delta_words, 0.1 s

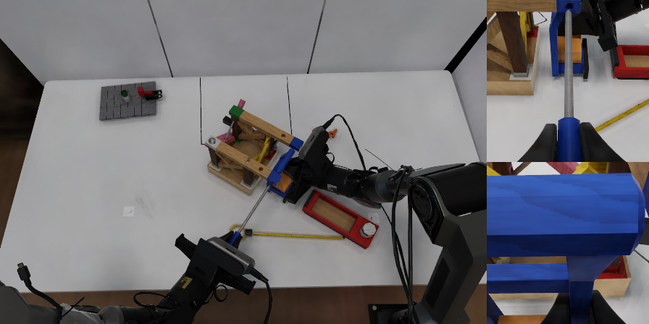R 80 795 363, -73 50 47, 55 1 84, 10. L -34 706 164, 47 50 72, 84 -1 -54, 13. Camera 861, -2 90 43, 100 2 0

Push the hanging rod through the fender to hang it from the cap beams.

R tipaway 0 close 10 L right 4 away 4 tipaway 0 close 13
